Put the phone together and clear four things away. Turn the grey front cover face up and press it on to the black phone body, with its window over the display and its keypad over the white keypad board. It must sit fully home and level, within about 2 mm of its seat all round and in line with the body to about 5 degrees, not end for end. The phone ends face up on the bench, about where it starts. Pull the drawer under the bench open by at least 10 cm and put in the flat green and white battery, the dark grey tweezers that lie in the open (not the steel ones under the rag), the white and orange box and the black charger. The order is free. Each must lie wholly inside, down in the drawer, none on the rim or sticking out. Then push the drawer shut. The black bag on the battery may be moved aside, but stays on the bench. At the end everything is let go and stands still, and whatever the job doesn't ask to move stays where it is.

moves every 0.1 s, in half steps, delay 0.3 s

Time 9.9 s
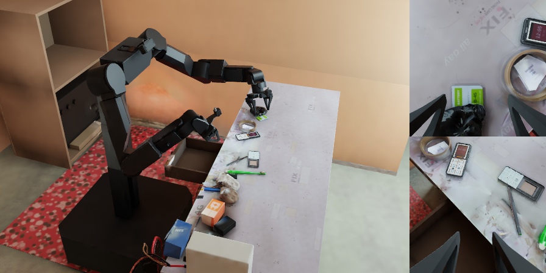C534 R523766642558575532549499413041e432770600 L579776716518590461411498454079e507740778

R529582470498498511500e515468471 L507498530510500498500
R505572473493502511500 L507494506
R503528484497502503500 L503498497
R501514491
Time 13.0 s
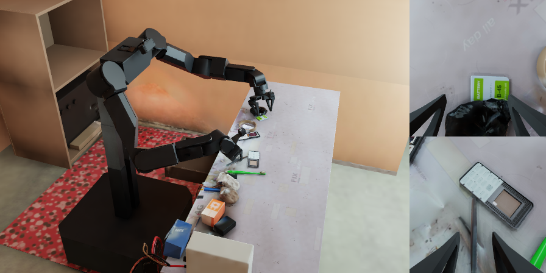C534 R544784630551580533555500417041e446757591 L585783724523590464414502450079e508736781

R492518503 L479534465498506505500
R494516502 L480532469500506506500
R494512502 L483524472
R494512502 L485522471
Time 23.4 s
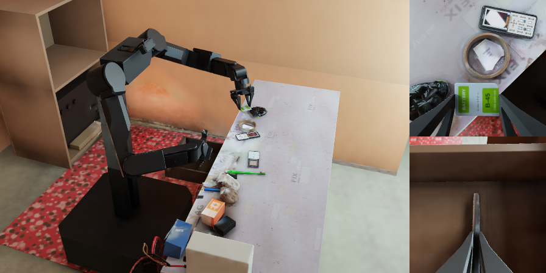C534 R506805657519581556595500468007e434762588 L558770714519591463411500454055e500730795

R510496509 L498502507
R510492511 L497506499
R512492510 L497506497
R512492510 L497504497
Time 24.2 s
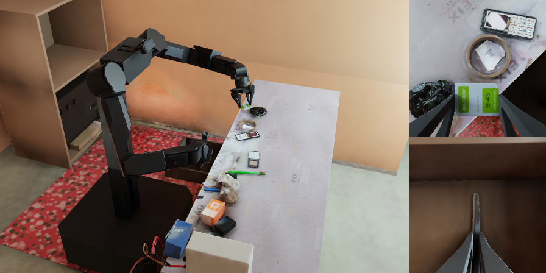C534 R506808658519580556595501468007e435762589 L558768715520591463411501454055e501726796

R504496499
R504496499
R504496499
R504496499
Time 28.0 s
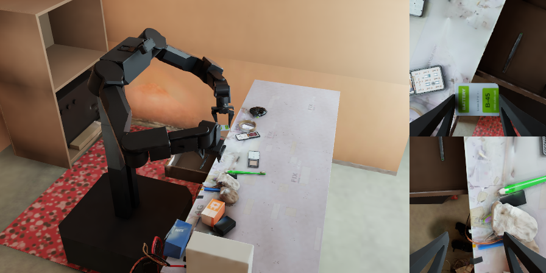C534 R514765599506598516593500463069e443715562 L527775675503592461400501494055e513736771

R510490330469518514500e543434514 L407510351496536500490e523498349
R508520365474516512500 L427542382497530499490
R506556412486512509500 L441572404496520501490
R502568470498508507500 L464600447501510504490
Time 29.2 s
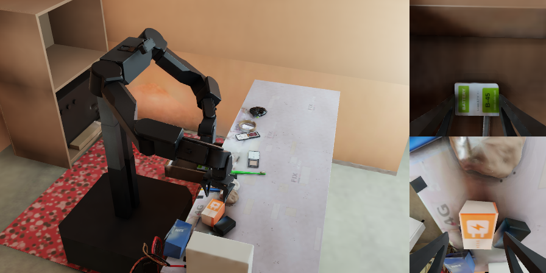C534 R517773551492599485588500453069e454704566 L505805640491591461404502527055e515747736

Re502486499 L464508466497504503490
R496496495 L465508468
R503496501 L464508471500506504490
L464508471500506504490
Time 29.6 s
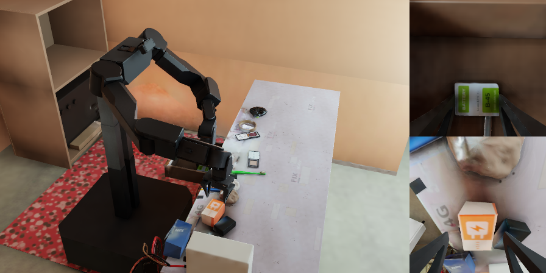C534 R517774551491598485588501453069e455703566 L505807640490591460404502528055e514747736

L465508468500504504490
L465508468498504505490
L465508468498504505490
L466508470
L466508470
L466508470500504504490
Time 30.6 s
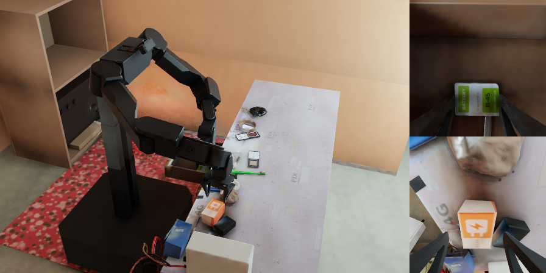C534 R517773551491598485588500453069e455702566 L505807640490591460404502528055e514747735

R500500500500500500530 L466508470499504503515
R499500498500500500518 L466508470499504503514
L469498473497504503500
L476498481
L489500493
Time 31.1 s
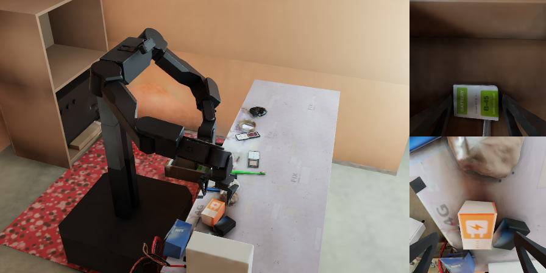C534 R517773551492599485588500453097e455702566 L504808639490591460404502528066e514748734

hold
R492506496 L503492497
R486512492 L507484495
R473526484 L511458494
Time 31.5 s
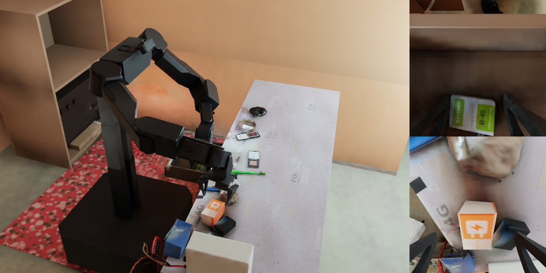C534 R517773551492599486588500453098e455702566 L501808636488591460405501530068e513749732

R463540481 L514432491
R469550490501502502500 L513394489
R477558500 L521358488493502494500
R489544506e503508503 L524344489491502493500
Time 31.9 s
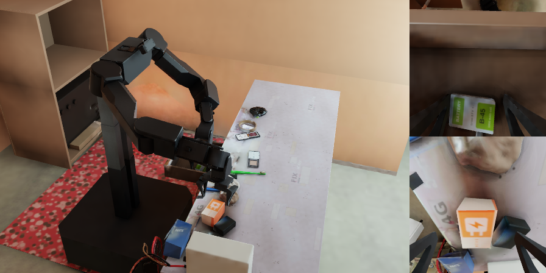C534 R516774549493599484588499453098e454702565 L500807637486592462404498529068e513748732

R495530508e508500504 L520352497491500493500
R489518500 L518390504493498494500
L520420508495500493500
L521458510
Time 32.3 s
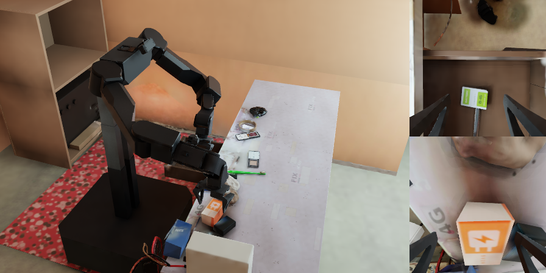C534 R513783548493599486588500452098e452705565 L499786635485591462405497530068e517743731

L522474509e517468513
L524482508e516472513
L526482512500498494500
L521486511
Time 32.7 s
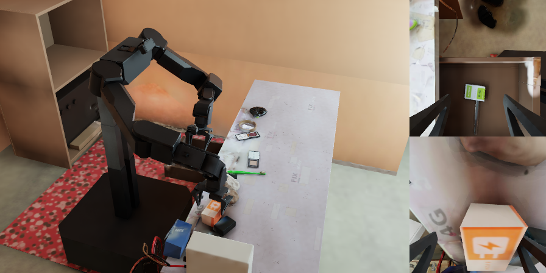C534 R512784548491599485588500452098e452705565 L498775634485591460405498531068e519739731

L521488511
L521490510
L521496511
L516500513
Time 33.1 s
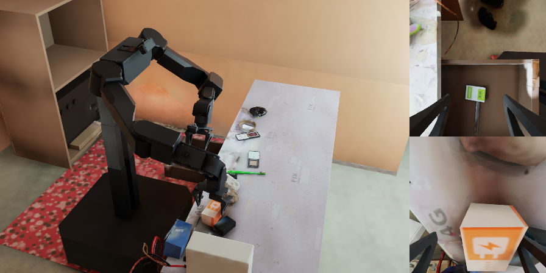C534 R512784548491599485588500452098e452705565 L498773634486590460405499531068e520737731

L512502510
L506500504
hold
hold
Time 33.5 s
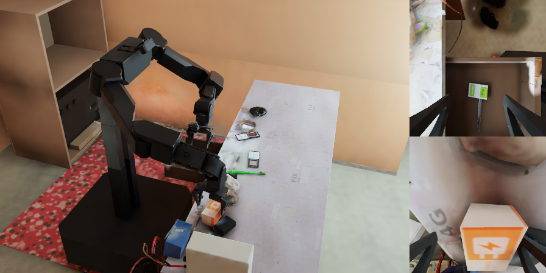C534 R512784548491599485588500452098e452705565 L500773635487591460405500530068e521736731

R500500500500500500460
R500500500500500500460
R500500500500500500460
R498502501500500500460
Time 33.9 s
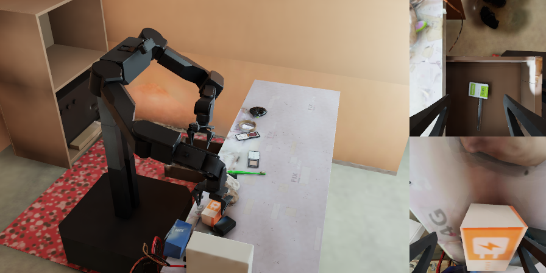C534 R512784548491599485588500452091e452705565 L501773635487591460405500530068e521736732

R498502501500500500460
R498502501500500500460
R498502501500500500460
R500502500500500500460
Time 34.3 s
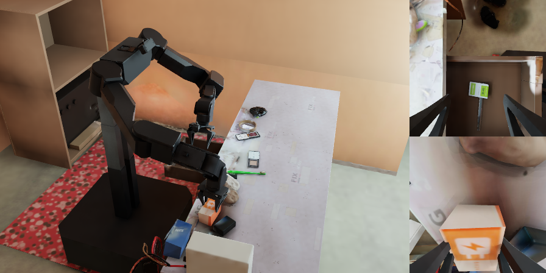C534 R512784548492599485588500452048e452705565 L501773635488591460405500530068e521736732

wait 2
R497502497
hold
R502494499 L509490524496500501500
R506486498 L518480549494502502500
R509448497 L543466589490500502500
R511410496 L556460607486500503500e506454632
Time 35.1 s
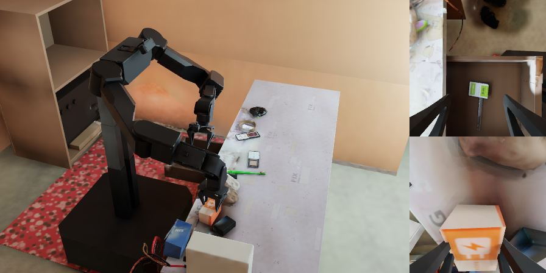C534 R512784549492599485588500453047e452704565 L501772636487590460405499531068e521735736

R502412540499498496490 L575464617486500503500e497448642
R476440586497494497490 L588476617487500500500
R450484625496484501490 L589484608486496503500
R450502648501480502490e467474485 L595492612489494506500
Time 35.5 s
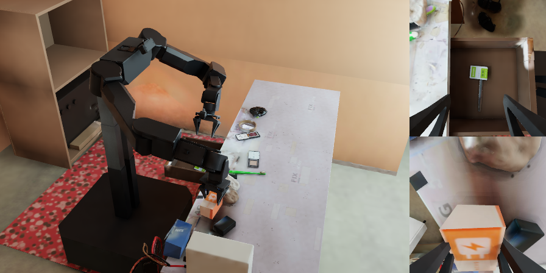C534 R514774551492599487587501451047e452701564 L509766653483587453405499533068e522730753

R454510658503478501490e490474495 L597494613489494506500
R450502648499480503490 L602494614489494504500
R455490644502484499490 L603490611489494506500
R453494645504484499490 L605490613489492506500
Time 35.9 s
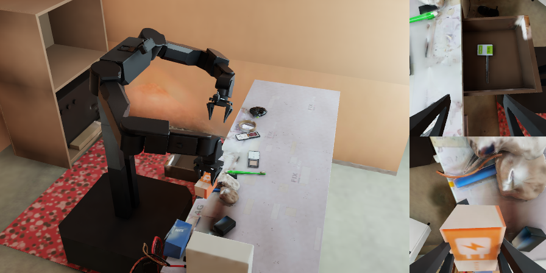C534 R507770573492599485588500453047e443697559 L523762675479581445407500536068e518722775

R451502650503482501490e542492521 L606488608489490504500e486490526
R448508655503482503490e561492533 L601494608491490503500
R450504661501478504490 L577500576493490505500
R459492656504480499490 L553506553498490505500
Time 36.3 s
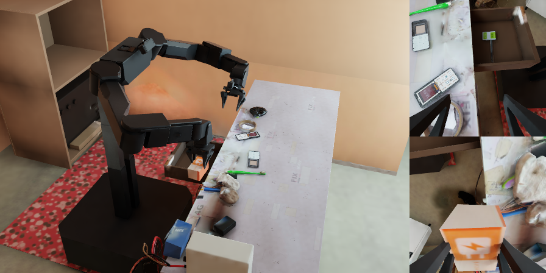C534 R498770601494598484590498456047e447696561 L541758699474573437408500539068e513716786

R455504651504482500490 L525502523
R450518648503482503490e597518577 L514500503
R459558613503484503490e583526576 L505504496
R470586569501486502490 L502504495
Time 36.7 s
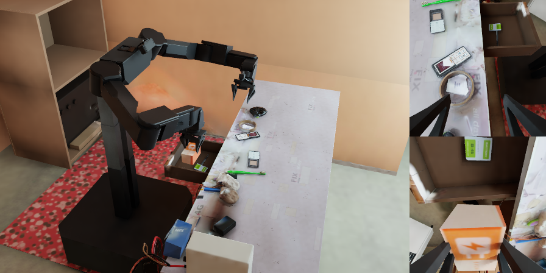C534 R492770626495598483593498463047e458697568 L551757710474570434407499536068e512715787

R485600523 L502504495
R485612506498500507490e521552533 L502504493e505488496
R497598497498502505490e521534533 L500502494e505486496
R506578498 L497502499
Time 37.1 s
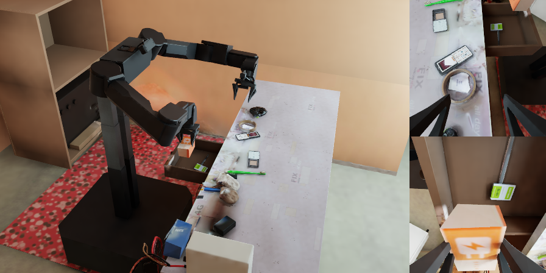C534 R486781645497599485596498471047e472703581 L552757711475570433406500535068e512715787

R505558496 L496504501
R497550497 L496506501
R499532503 L498506501
R503522503 L498504501
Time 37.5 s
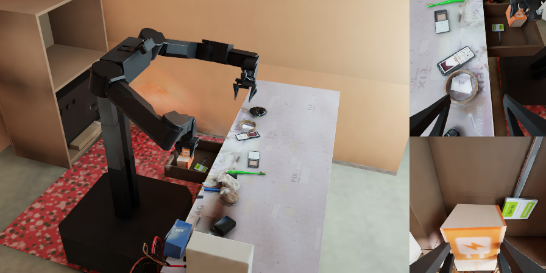C534 R485797645495599485596500470047e474710585 L553757710476570433406500535068e513714787

R501514504 L499506503
R499512503
R499508503 Le501488502
R497508503 Le501488502
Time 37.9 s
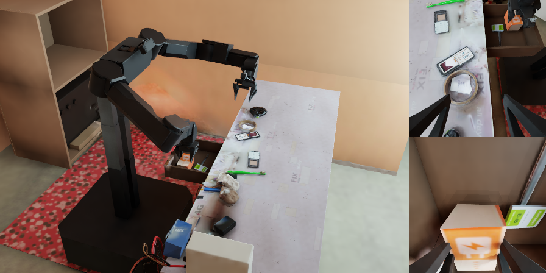C534 R485802645495599484595500469047e474713586 L553757710475570433406500535068e513714787

R497508503 L501496504
R499508503 L504488499
R499508503 L501490497
R501504502 L501494497
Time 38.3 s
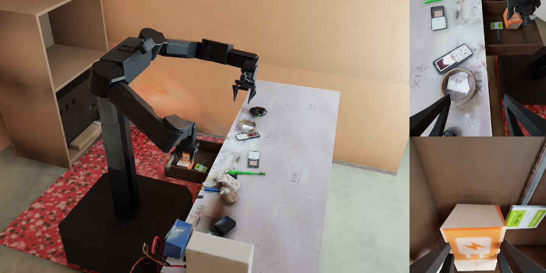C534 R485802645495599484595500469047e474714586 L552759711475571434406498535068e513713787

hold
hold
hold
hold
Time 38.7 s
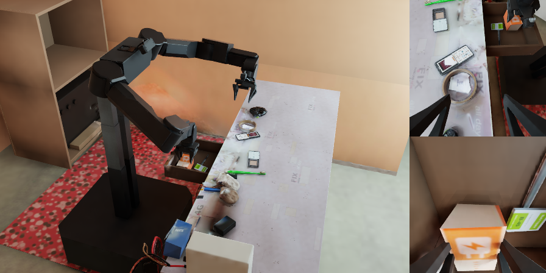C534 R485803645494599484595500470046e475714586 L553758710475570433406500535068e513712787

R500500500500500500524
R500500500500500500524
R500500500500500500522
hold
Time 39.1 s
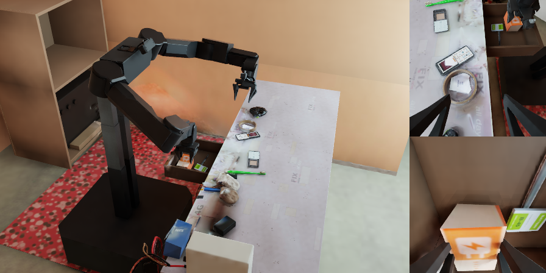C534 R485803645494599484595500470047e475714586 L553757710475570433406500535068e513712787

hold
hold
hold
R504492499
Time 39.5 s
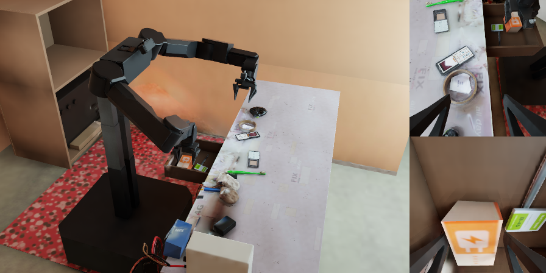C534 R485803645494599484595501470069e475714586 L553757710475570433406500535068e513712787

R508484497
R511452496
R514420497
R518372498502500493500
R513344500504500492500
R520362454506522487500e457384441
R534390413507542478500e427390422
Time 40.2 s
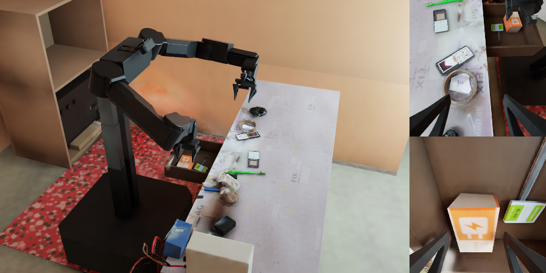C534 R485795645492598482595502470069e474709585 L553757710475570433406500535068e513712787

R542432365504560475500
R536468355506566476500
R538484354506568476500
R549482354506570475500e402486442
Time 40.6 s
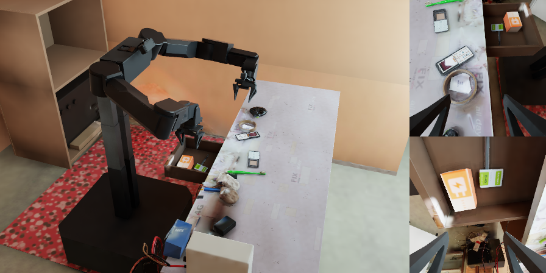C534 R491773635499599486588494452069e467692576 L553757710475570433406500535068e513712787

R554482350506572475500e411492454
R552480347506572475500
R555478343507574472500
R547486344506574476500
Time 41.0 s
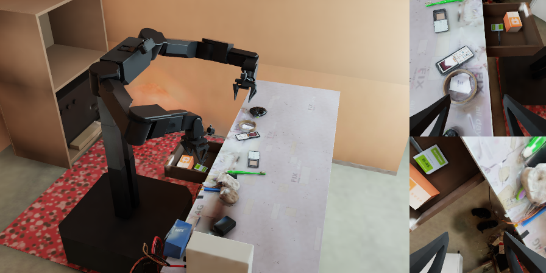C534 R498771608509599489557486419069e448689562 L553757710475570433406500535068e513712787

R543488344506574476500
R545486343506572475500
R544484341506572475500e476532492
R543486337506574476500e488536496
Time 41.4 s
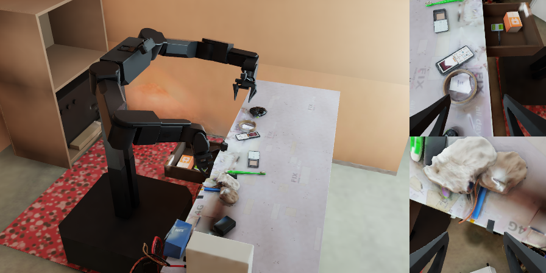C534 R510769581520597486510484402069e437690557 L553757710475570433406500535068e513712787

R541488340507574474500
R544486341506574475500
R541516385506554481500
R531548421505538485500
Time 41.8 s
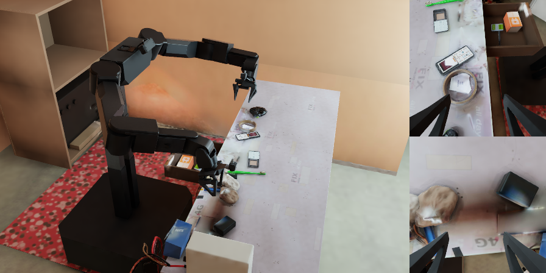C534 R519767552528593478461490409069e435695556 L553757710475570433406500535068e513712787

R506560459504522494500
R495546481504510499500
R502514495
R506496500
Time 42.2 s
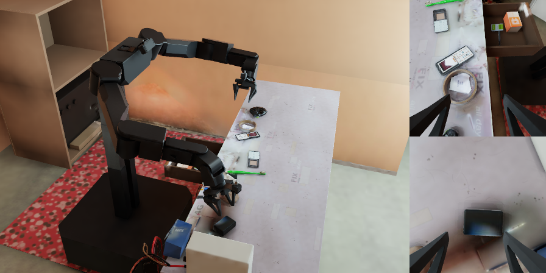C534 R525772532530590470432498427069e440701558 L553757710475570433406500535068e513712787

R506494504
R506494504
R506494504
R506494504
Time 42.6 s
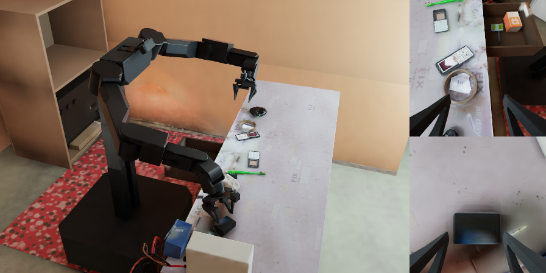C534 R525776530530591470431498428069e442704559 L553757710475570433406500535068e513712787

R503496503
R503496501
hold
hold
R501506497500500500528
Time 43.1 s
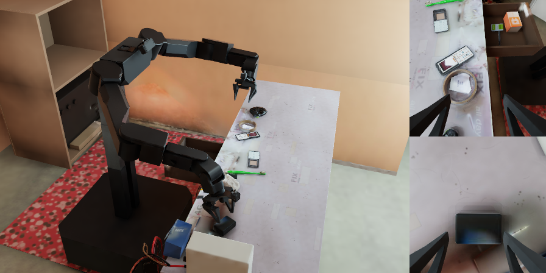C534 R525776530530591470430500428069e442704559 L553757710475570433406500535068e513712787

R500514494500500500528
R498530490500500500517
R495544487
R491546488
R493542492
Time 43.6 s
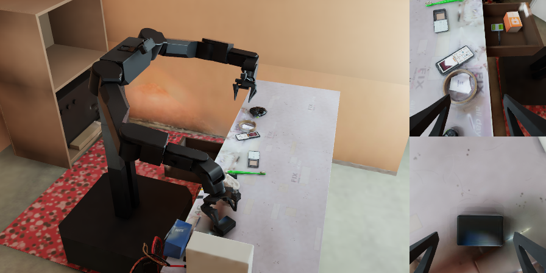C534 R526777530532590471431501428095e442705559 L553757710475570433406500535068e513712787

R496528495
R497520497
R499508496
R499504496
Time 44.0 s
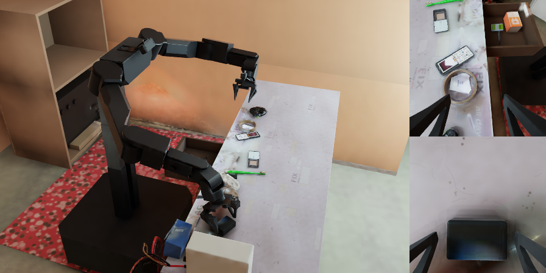C534 R526784529531590471431501428097e444708561 L553757710475570433406500535068e513712787

R499502496
R497504499
R499504498
hold
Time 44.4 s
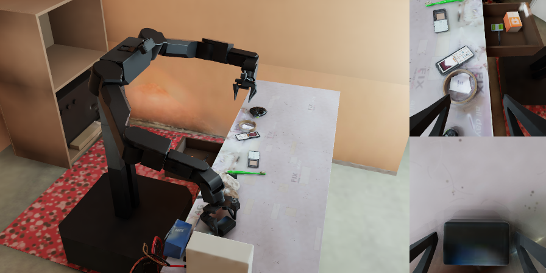C534 R526786528531590471431500428097e444709561 L553757710475570433406500535068e513712787

hold
hold
hold
hold
hold
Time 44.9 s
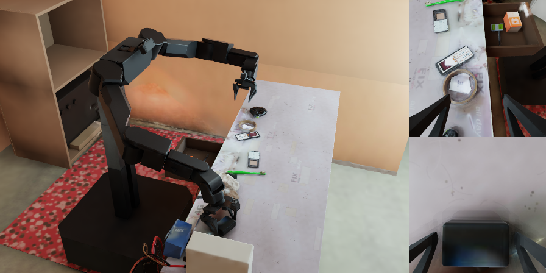C534 R526786528531590471431500428097e444709561 L553757710475570433406500535068e513712787

R500500500500500500460
R500500500500500500460
R500500500500500500460
R498500501501500502460
R498500501501500502460
R502498499498500501460
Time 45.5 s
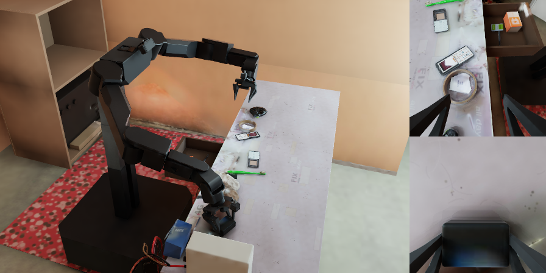C534 R525786528531590471431500428073e444709561 L553757710475570433406500535068e513712787

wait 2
R501490497
R504480494
R504438499499496498490
R503400501
R500398558496470495490
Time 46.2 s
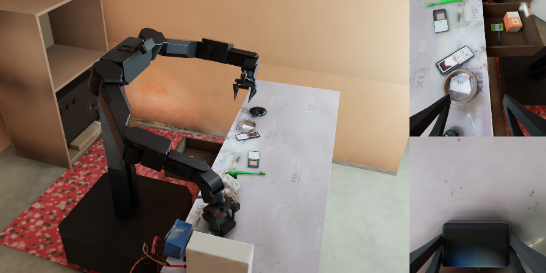C534 R525786528530591471431500428073e444708561 L553757710475570433406500535068e513712787

R483426604495448493490
R464478652500434500490e421492471
R463500667501432502490e440506482
R465504673504434500490
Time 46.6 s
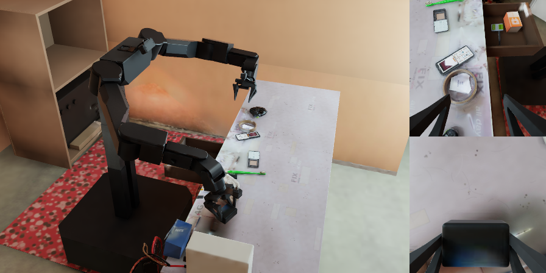C534 R526771537536590475442501419073e438703558 L553757710475570433406500535068e513712787

R464496662500436500490
R460494653499438498490
R457500654500436500490
R454500653498438501490e496516501
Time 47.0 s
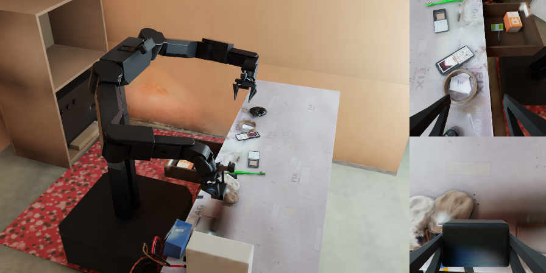C534 R521772565542590491478501402073e430703555 L553757710475570433406500535068e513712787

R456500653499438503490e508524505
R458502665504438500490
R470492669503436497490
R467494670502434499490
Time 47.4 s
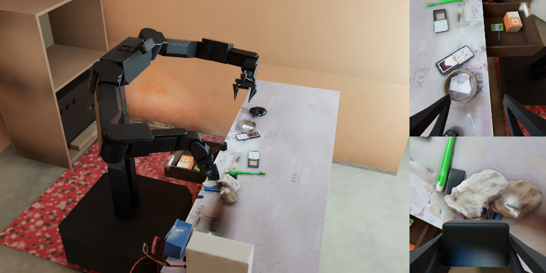C534 R514773593541591507520499402073e430704555 L553757710475570433406500535068e513712787

R462498663500434500490
R462496659501436497490e571532536
R465492655501436497490e579534546
R464496658504438499490
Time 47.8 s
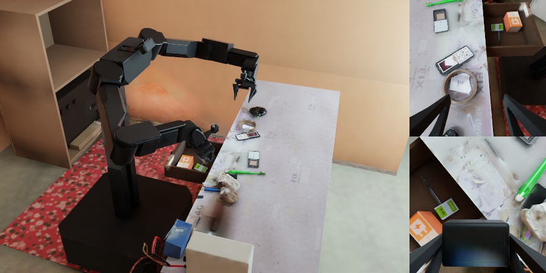C534 R508774624534591525558501419073e439709559 L553757710475570433406500535068e513712787

R464500658501438497490
R466538623499450498490
R476574590500462500490
R486608533497486503490e514568539
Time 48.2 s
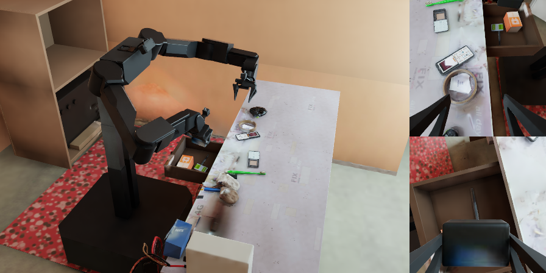C534 R502774654521590538587501451073e454715568 L553757710475570433406500535068e513712787

R496624500495500504490e490574525
R495606491498504505490
R499586492
R500560496
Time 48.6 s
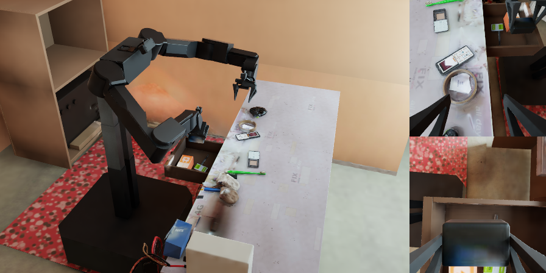C534 R497790670513590542596499472073e464724580 L553757710475570433406500535068e513712787

R496550495
R496534495
R496522495
R495512498
